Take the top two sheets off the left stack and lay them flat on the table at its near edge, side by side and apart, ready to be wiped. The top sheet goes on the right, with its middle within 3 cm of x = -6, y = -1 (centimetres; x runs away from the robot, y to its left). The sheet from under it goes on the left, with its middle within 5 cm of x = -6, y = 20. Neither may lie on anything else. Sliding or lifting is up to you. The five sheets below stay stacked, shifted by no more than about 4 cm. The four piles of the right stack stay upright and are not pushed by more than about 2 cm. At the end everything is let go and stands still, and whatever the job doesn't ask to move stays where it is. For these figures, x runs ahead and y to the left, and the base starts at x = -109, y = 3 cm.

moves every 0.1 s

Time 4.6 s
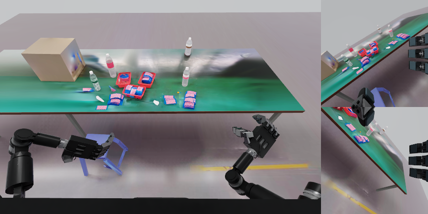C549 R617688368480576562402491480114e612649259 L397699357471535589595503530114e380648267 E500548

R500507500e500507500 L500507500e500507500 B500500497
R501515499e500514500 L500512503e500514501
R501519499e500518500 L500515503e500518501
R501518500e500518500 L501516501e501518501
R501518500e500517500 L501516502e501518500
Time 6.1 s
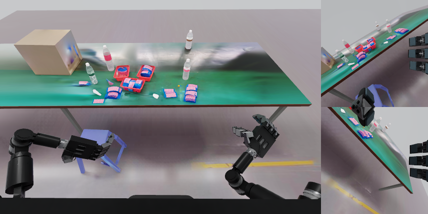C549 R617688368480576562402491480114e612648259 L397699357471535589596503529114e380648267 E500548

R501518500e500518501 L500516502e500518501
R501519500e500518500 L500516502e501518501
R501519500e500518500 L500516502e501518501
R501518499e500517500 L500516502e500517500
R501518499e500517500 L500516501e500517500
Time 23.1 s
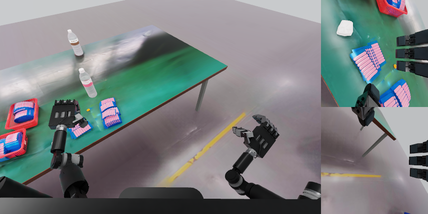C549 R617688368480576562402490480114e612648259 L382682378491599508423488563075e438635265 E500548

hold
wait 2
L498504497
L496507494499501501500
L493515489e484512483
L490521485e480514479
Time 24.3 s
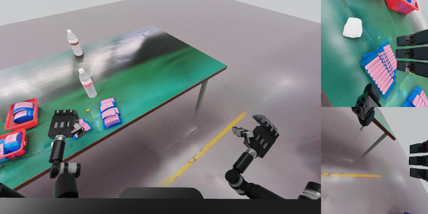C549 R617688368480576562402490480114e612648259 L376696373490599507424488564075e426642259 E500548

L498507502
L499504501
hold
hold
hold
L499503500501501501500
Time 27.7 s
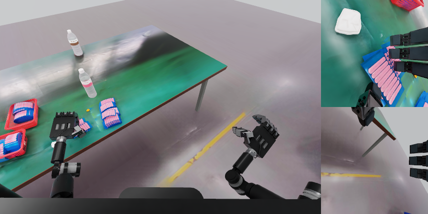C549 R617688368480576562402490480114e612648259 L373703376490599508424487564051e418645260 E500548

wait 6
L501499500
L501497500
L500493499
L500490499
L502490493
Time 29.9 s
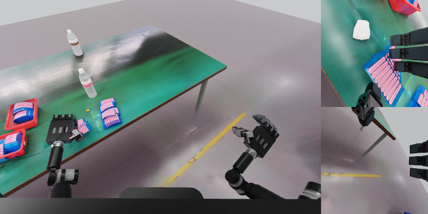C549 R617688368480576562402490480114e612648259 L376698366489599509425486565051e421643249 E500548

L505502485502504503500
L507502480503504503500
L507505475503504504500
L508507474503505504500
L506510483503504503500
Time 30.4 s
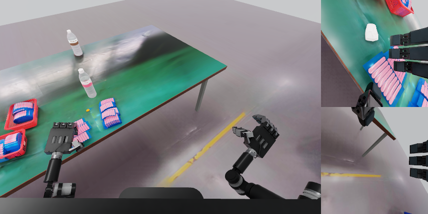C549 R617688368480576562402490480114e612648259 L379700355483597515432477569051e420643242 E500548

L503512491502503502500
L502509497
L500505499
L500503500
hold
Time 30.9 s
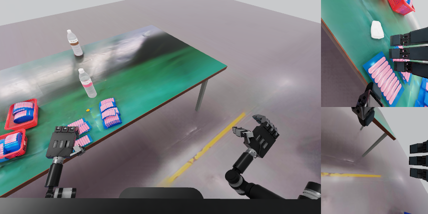C549 R617688368480576562402490480114e612648259 L380704353483597516433476571051e418644241 E500548

hold
hold
hold
L500500500500500500519
L500501500500500500519
L500501500500500500505
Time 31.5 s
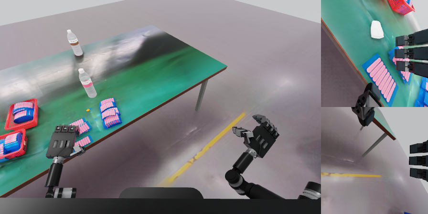C549 R617688368480576562402490480114e612648259 L380704353483597516433476571070e418644242 E500548

hold
hold
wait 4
L500496500
L500492500
L498486504500499499500
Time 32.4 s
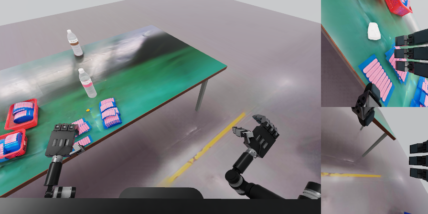C549 R617688368480576562402490480114e612648259 L380700354483597517433476570069e419643242 E500548

L497482509499498498500
L493489522497496498500
L490496533496495497500
L490498535497496496500
L490500533497496497500
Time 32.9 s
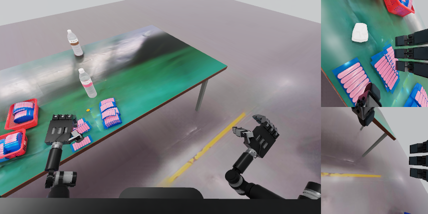C549 R617688368480576562402490480114e612648259 L376696368487599511427483566069e420644249 E500548

L492505524497497498500
L495508516498497498500
L497508508
L499506503
L499503501
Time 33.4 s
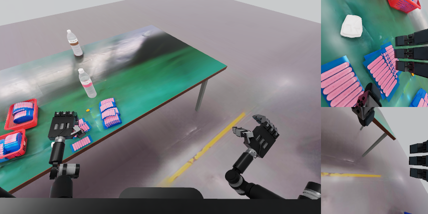C549 R617688368480576562402490480114e612648259 L374700373489599507425487565069e419645256 E500548

hold
hold
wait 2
L498501501500501499500
L495502502500502498500
L496504501
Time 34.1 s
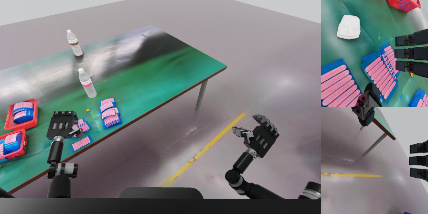C549 R617688368480576562402490480114e612648259 L373700374491599508425488565069e417645257 E500548

L499506500
L500507501
L500508501
L500506501
L500505501
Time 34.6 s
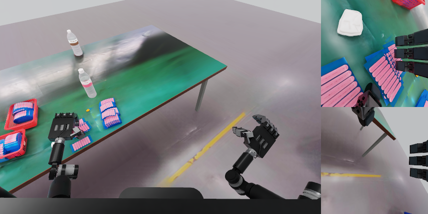C549 R617688368480576562402490480114e612648259 L373704374491599508426488566069e416646258 E500548

L498503502
L498502502
L498501503
L497500503
L498500502
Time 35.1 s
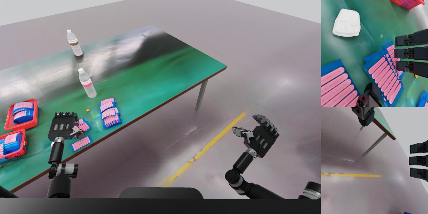C549 R617688368480576562402490480114e612648259 L372704375491599508426488566069e414646260 E500548

hold
hold
hold
L500502500
L500503500
hold
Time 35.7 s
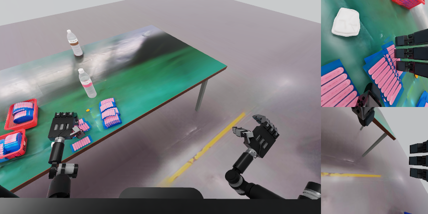C549 R617688368480576562402490480114e612648259 L372704376491599508426488566069e414646260 E500548

hold
hold
hold
L500500500500500501482
L500500500500500501482
hold
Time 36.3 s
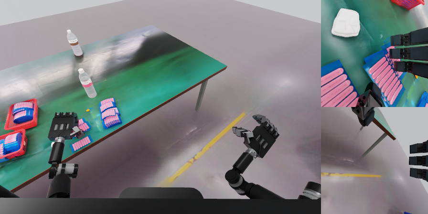C549 R617688368480576562402490480114e612648259 L371704376490599508426487566052e414646260 E500548

hold
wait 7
L500499500
L500497500
L500493500
L500491500
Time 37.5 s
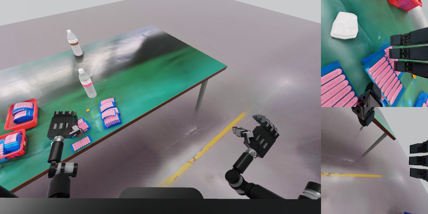C549 R617688368480576562402490480114e612648259 L371702376490599508426487566051e414646259 E500548

L499488497
L498486495
L494491489
L492497484
L491500483
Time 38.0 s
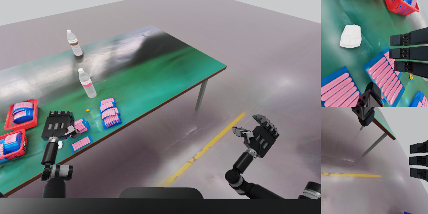C549 R617688368480576562402490480114e612648259 L369698371490599508426487566051e414646253 E500548

L492500485
L494500489
L496500493
L498500496
hold
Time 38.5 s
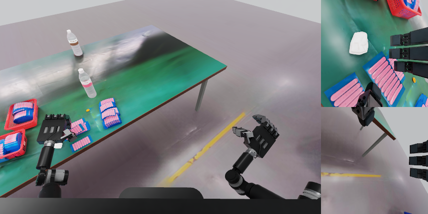C549 R617688368480576562402490480114e612648259 L366698367490599508426487566051e412646249 E500548

hold
hold
L499500496500501499500
L497501492
L494501483500502501500
L492500477500503501500
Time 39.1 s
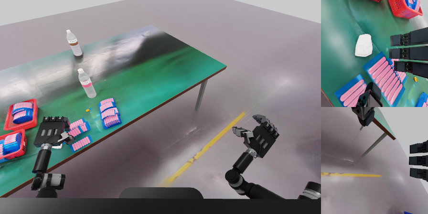C549 R617688368480576562402490480114e612648259 L365698362491599508427488568051e410646244 E500548

L489501468499503500500
L486501462499503500500
L485501459499504501500
L486501459500504501500
L484501460500504500500
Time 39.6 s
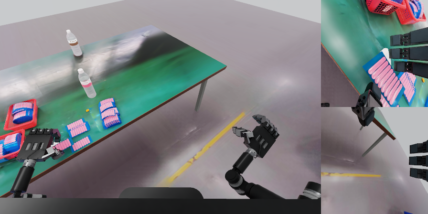C549 R617688368480576562402490480114e612648259 L357697342491599508432488572051e402644230 E500548

L484501461499503500500
L477503464499503501500
L472504468500504500500
L472506476
L476509482e485502504
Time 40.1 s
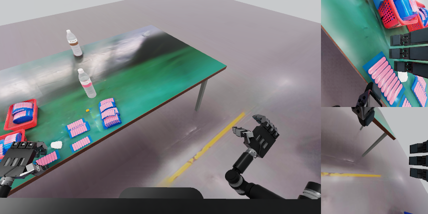C549 R617688368480576562402490480114e612648259 L344700325491599508436488576051e390642222 E500548

L485513489e493504509
L493514496
L497509499
L500505500
L501503500
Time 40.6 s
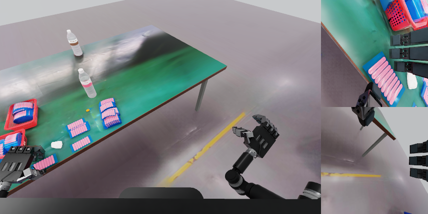C549 R617688368480576562402490480114e612648259 L341705323491599508436488576051e388643225 E500548

hold
hold
hold
L500500501500500500519
L500500500500500500519
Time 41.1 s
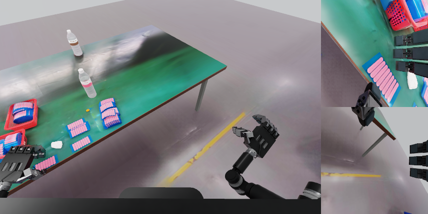C549 R617688368480576562402490480114e612648259 L341705323491599508436488576068e388643225 E500548

L500501500500500500505
hold
hold
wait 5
L500497500
L500493500
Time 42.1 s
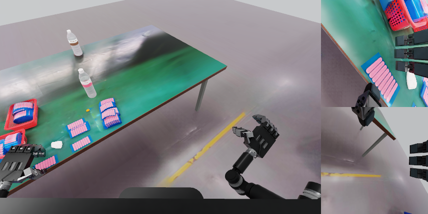C549 R617688368480576562402490480114e612648259 L341704324491599508436488576069e388643224 E500548

L500487499
L500482499
L503476496
L507471492
L510473488
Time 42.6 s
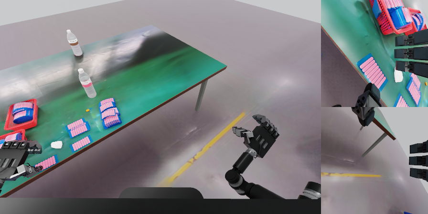C549 R617688368480576562402490480114e612648259 L344691322491599509436488576069e392640217 E500548

L513475485
L512480487
L510484489
L508488491
L505492493e501491487
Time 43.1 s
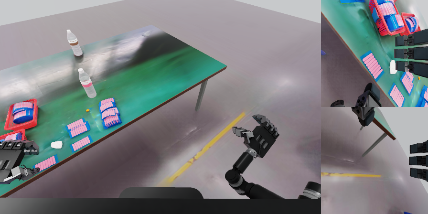C549 R617688368480576562402490480114e612648259 L349682316491599508436488576069e397635209 E500548

L502497497e497494491
hold
hold
hold
hold
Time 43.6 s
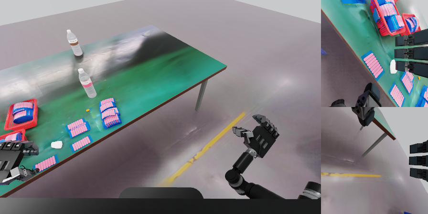C549 R617688368480576562402490480114e612648259 L349681316491599508436488576069e397634207 E500548

hold
hold
hold
hold
hold
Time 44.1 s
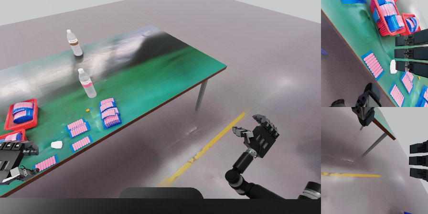C549 R617688368480576562402490480114e612648259 L349681316491599508436488576069e397634207 E500548

hold
hold
hold
hold
hold
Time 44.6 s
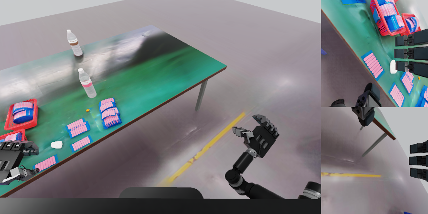C549 R617688368480576562402490480114e612648259 L349681316491599508436488576069e397634207 E500548

done
